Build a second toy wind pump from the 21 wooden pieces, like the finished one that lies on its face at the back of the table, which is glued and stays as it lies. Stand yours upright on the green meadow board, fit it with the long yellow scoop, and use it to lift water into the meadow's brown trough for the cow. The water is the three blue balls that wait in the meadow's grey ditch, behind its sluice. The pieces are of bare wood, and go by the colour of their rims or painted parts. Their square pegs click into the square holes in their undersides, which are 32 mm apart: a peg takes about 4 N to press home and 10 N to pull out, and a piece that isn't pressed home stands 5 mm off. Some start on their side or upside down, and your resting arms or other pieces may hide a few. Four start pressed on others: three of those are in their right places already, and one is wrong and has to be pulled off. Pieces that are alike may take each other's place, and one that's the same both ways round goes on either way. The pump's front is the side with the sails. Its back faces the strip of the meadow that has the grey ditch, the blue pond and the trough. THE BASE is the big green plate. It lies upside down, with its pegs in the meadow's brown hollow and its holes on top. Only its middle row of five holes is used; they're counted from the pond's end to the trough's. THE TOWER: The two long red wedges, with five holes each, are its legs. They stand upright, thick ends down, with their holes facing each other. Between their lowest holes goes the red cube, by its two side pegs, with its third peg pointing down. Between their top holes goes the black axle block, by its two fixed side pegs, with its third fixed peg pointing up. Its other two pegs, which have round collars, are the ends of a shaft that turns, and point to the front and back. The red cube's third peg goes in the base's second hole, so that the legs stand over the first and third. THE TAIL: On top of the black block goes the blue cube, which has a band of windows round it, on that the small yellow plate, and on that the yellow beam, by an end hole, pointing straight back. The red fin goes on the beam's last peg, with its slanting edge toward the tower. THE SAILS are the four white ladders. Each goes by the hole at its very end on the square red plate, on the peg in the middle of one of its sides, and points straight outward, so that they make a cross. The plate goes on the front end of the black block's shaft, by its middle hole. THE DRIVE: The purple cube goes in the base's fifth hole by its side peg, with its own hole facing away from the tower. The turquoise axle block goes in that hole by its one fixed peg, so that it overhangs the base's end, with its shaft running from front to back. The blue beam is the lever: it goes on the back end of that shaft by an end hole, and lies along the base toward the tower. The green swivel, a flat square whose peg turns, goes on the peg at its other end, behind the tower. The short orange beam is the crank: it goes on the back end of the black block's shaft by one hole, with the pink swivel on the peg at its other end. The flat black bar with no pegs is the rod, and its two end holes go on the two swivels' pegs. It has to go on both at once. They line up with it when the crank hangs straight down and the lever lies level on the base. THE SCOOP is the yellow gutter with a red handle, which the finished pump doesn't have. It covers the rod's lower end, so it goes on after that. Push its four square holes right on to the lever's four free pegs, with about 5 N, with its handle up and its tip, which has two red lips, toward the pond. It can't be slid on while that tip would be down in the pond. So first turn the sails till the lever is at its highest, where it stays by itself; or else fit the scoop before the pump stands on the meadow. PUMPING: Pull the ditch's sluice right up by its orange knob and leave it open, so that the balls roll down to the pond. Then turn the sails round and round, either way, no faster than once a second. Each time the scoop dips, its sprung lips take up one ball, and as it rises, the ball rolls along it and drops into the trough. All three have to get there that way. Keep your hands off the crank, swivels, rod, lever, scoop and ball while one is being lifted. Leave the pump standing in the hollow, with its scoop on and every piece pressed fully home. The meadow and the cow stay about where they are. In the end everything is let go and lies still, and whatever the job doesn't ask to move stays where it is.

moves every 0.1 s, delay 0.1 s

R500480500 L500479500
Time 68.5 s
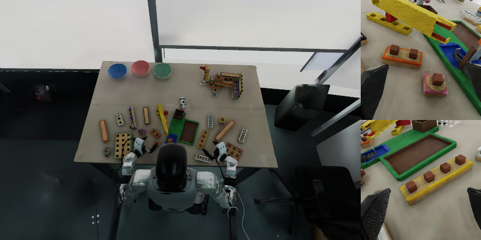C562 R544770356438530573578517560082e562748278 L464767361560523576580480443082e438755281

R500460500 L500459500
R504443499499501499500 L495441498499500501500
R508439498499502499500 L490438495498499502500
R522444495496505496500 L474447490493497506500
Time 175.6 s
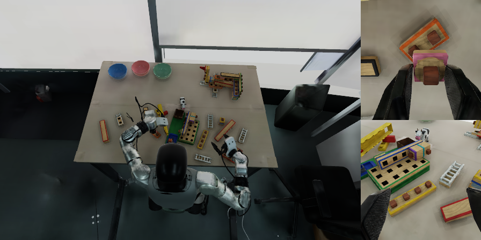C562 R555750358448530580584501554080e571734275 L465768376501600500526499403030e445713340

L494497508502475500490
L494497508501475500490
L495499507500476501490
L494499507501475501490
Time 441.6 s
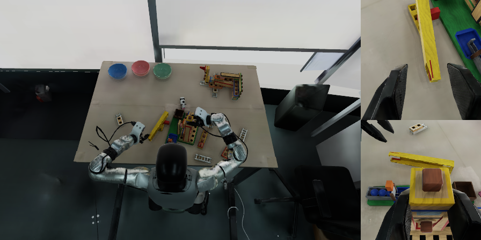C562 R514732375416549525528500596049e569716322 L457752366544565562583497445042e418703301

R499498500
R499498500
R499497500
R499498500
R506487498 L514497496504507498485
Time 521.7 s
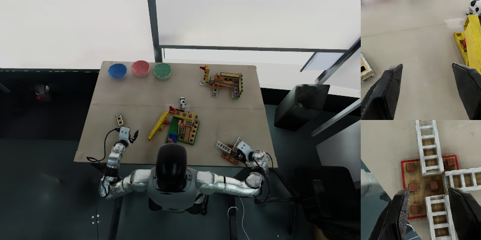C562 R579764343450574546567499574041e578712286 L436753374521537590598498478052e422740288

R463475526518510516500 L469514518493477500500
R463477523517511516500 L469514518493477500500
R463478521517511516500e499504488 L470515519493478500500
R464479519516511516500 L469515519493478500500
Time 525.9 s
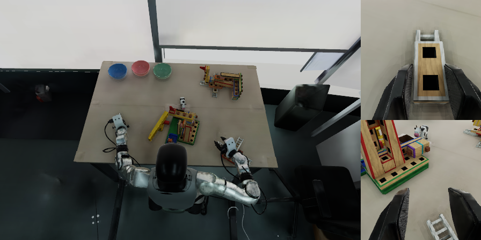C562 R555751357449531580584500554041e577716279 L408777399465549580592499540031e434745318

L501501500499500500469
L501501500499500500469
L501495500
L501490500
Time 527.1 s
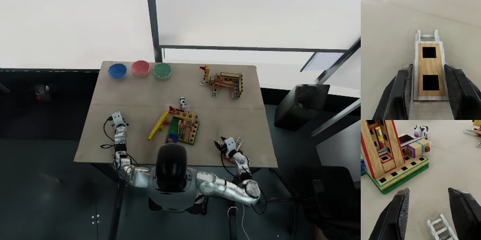C562 R555751357449531580584500554041e577716279 L408771398465551579592501540031e432743318

L499497501
L499498500
hold
hold
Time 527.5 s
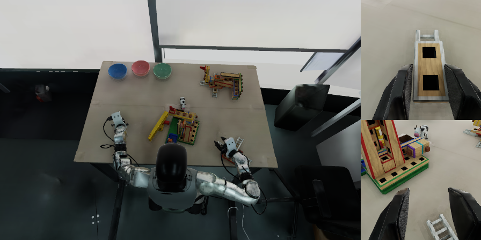C562 R555751357449531580584500554041e577716279 L408770399465550579592500540031e432743318

hold
hold
hold
R496498498499498502512 L497485500502500507490
R491497497499497503512 L494470499504499514490
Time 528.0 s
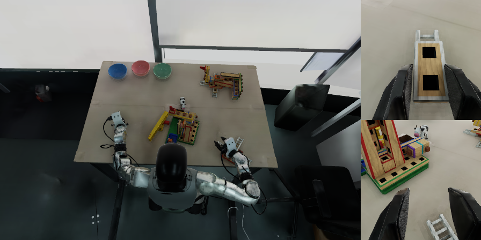C562 R555751357449531580584501554046e577716279 L408769398464549579591502541031e431743318

R492498497499497503507 L495473500503500512490
R491497497499496503500 L497472500502500513490
R491497497499496504500 L494468499502499516490
R491497497499496503500 L495470500503499515490
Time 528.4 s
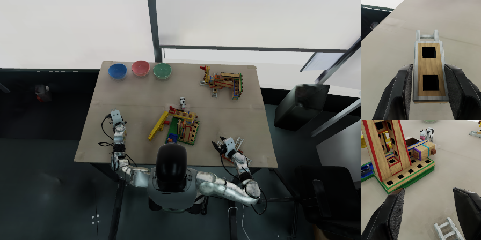C562 R552750356444529578582505557051e577716279 L405757399456538582590514542031e429741316

R491497497499496504500 L495470499503499516490
R490497497499496504500 L493467499503499517490
R491498497499496503500 L494470499502499515490
R490498497498496503500 L494470499502499515490
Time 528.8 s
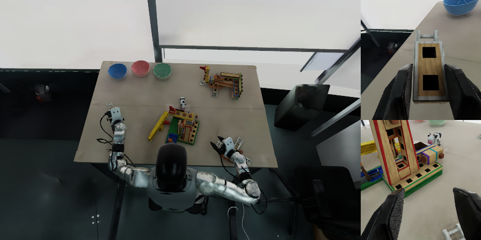C562 R549748355440527575579508561051e577716279 L403746398450525583585528544031e427739316

R489498496498495504500 L494465499504499518490
R491498497499496504500 L494470499503499515490
R491498497499496504500 L496469499504499516490
R489497496498496504500 L496463498505499518490
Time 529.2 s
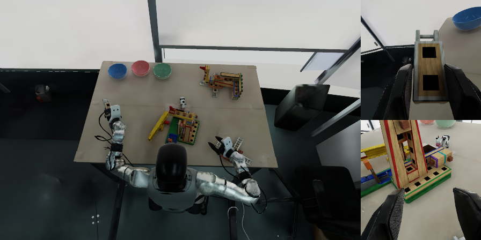C562 R546747355435524572576512564051e578716280 L402736398446512583579540546031e425736315

R491498497498497504500 L497470498504499515490
R490498496498496504500 L499469499504499516490
R489497496499495504500 L500465498505499518490
R487497495498494505500 L502458497507500522490
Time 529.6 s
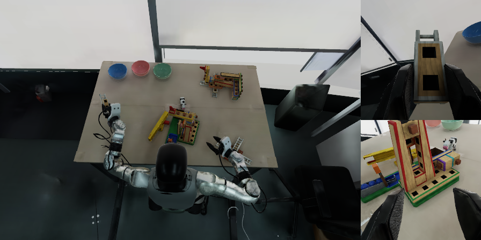C562 R543746354431522569572516568051e578716280 L401724398445496583570552549031e423732315

R487496495498494506500 L505459496507501523490
R487497495498494506500 L508460496508501523490
R486497495498494506500 L510461495508501523490
R486497495498494505500 L513464495508501523490
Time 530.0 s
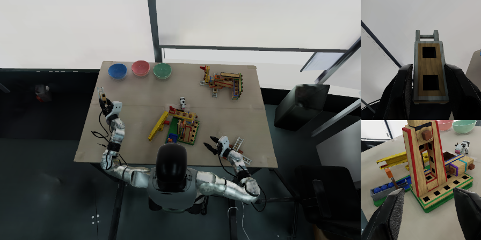C562 R538744353425517564566521572051e578717281 L404710397451473583556564553031e421729314

R486497494498494505500 L516463494508501523490
R486497494498494506500 L519466494508502522490
R486496494498494506500 L521467494508503522490
R487497494498494506500 L524470493508503522490
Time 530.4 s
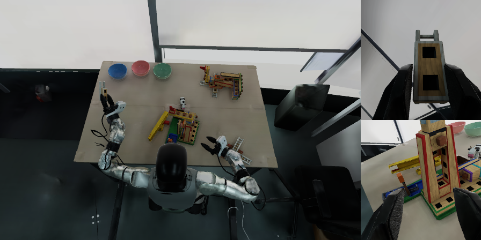C562 R533742351420512558559525576051e578718282 L411698395464454581541570558031e420725313

R487497494498494505500 L525471492509503522490
R486496495498494505500 L527474491509504522490
R486496494497494506500 L527476491509505522490
R486496494497494506500 L529479490508505522490
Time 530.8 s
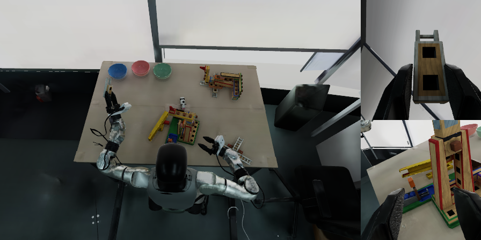C562 R529740350415508553552529580051e578720284 L421689391483438577526572564031e419722311

R486497494497494506500 L529481489508505522490
R486497494498494506500 L530484488508506522490
R486497494498494506500 L531487488508506521490
R486497494498494505500 L532491487508507521490
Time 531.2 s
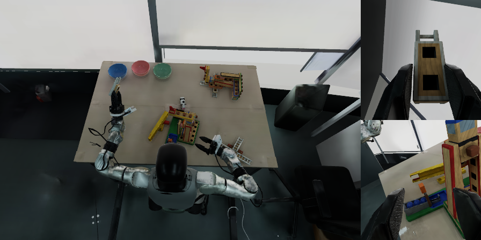C562 R524739349412502547545534583051e578722285 L432683387507429570514570570031e418719310

R486496494498494505500 L533494487508507521490
R486496494498494505500 L534496485507507521490
R486496494497494506500 L534498485507508520490
R485497493497493506500 L534502484507508520490
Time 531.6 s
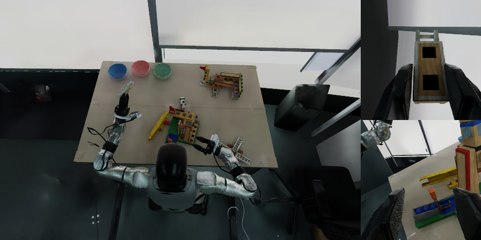C562 R520737348409496542537537585051e577725287 L445682381532428561505566575031e418716309

R485497493498493505500 L534505485506509520490
R485497493498493505500 L533508483506509521490
R485496493498493505500 L532511483506509520490
R485496494498493505500 L530515482506509520490
